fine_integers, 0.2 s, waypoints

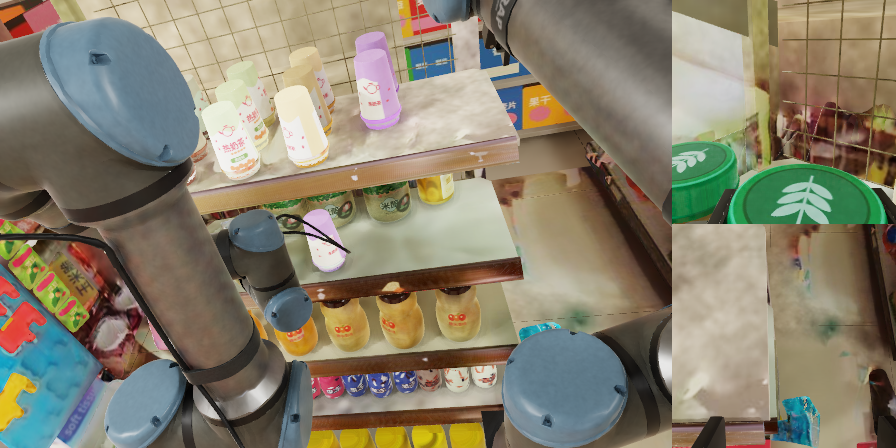R 378 -309 937, 47 -1 -88, 0 -100 2, 88. L 424 283 640, 80 58 -12, 59 -81 1, 76. Camera -287 -150 1231, 75 22 -62, 8 -97 -24
37755,-30888,93711,30331,123,7612,8758,42440,28342,63954,-19847,-6517,-17624,7618

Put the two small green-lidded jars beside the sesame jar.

37756,-30887,93710,30331,124,7611,8760,42540,28413,63774,-19850,-6510,-17602,3564
